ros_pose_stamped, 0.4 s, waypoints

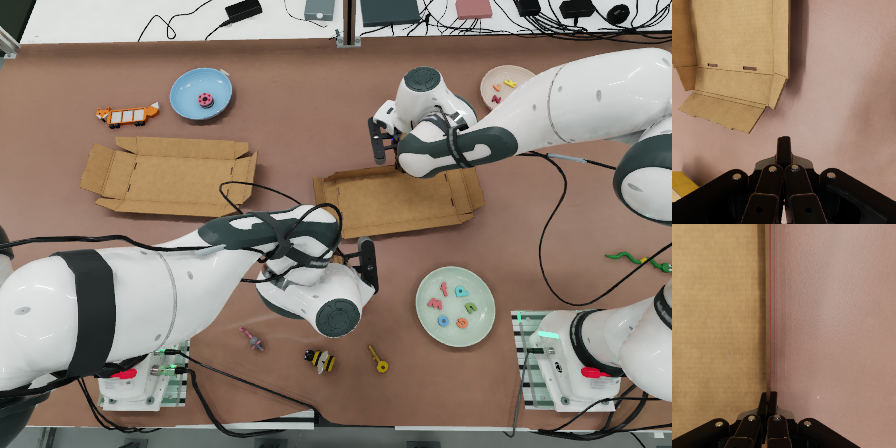R 479 -141 36, 0 -1 -100, 99 12 0, 4. L 215 59 94, 54 6 -84, -83 -11 -54, 0. Camera -12 26 938, 33 2 -94, -1 -100 -2
right_pose: {position: {x: 0.4787, y: -0.1407, z: 0.0355}, orientation: {x: 0.663, y: 0.749, z: -0.003, w: 0.001}}
right_gripper: {position: 0.0038}
left_pose: {position: {x: 0.2153, y: 0.0585, z: 0.0943}, orientation: {x: -0.719, y: 0.635, z: -0.190, w: 0.209}}
left_gripper: {position: 0.0000}

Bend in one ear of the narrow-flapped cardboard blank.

right_pose: {position: {x: 0.4824, y: -0.1372, z: 0.0339}, orientation: {x: 0.662, y: 0.750, z: -0.002, w: 0.000}}
right_gripper: {position: 0.0004}
left_pose: {position: {x: 0.2138, y: 0.0579, z: 0.0922}, orientation: {x: -0.722, y: 0.631, z: -0.188, w: 0.212}}
left_gripper: {position: 0.0001}
